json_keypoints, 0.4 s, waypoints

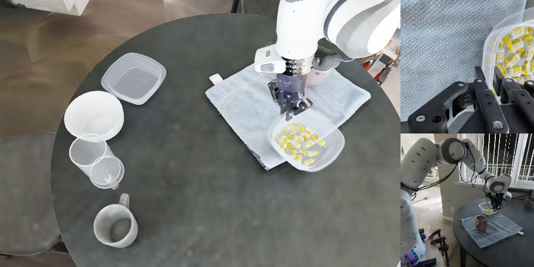R 690 7 87, 4 24 -97, 9 97 24, 17. Camera 1140 153 763, -30 -35 -89, -74 67 -1
{"arm": {"points": [686.0, -21.8, 203.8, 688.7, -11.2, 82.9, 692.1, 24.5, 91.7]}}

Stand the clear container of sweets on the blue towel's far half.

{"arm": {"points": [672.6, -141.1, 201.0, 674.7, -119.6, 82.5, 676.7, -100.4, 87.8]}}
